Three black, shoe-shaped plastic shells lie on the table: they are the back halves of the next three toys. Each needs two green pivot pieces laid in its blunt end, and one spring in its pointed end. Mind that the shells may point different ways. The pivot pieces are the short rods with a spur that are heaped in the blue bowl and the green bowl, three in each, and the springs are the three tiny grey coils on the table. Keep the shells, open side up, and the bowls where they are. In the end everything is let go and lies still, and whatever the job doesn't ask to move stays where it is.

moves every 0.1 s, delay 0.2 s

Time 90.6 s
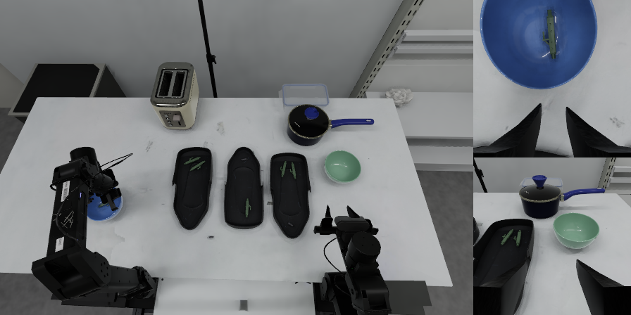C563 R572692303503542591600500497059 L387704320493598517455482587026

L482507494
L494503499
hold
L501501502
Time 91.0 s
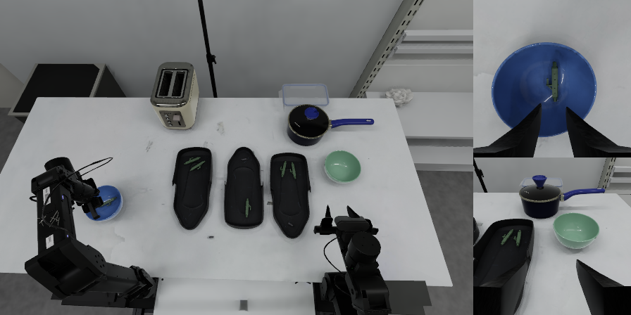C563 R572692303503542591600500497059 L375707314492599513450485585026

hold
hold
hold
hold
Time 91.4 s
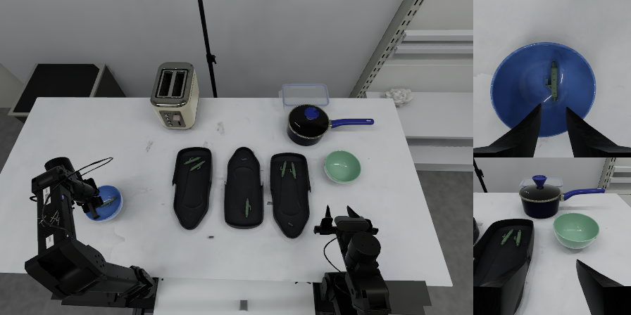C563 R572692303503542591600500497059 L375707314492599513450484585026

hold
L495513500
L491525500500499500500
L486532500
L484531501
L487528502
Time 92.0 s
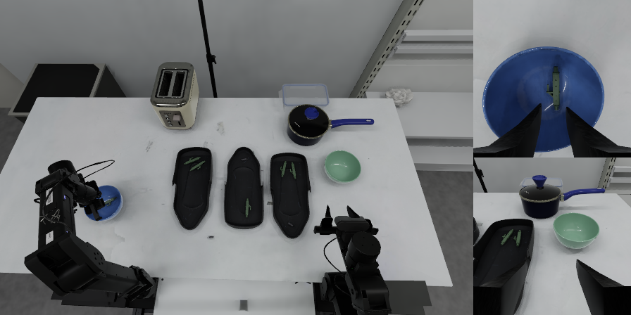C563 R572692303503542591600500497059 L374714313493599513450486585026

L491524503
L495515503
L497508503
L498502502501499500474
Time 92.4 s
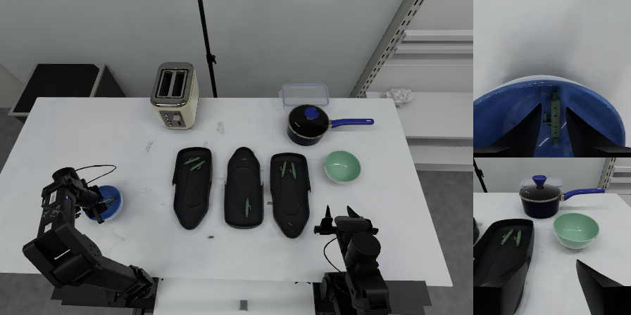C563 R572692303503542591600500497059 L370724314493599513449485585026

L499501500501499500474
L499500500501499500487
L499500500500499500491
L499500500500499500491
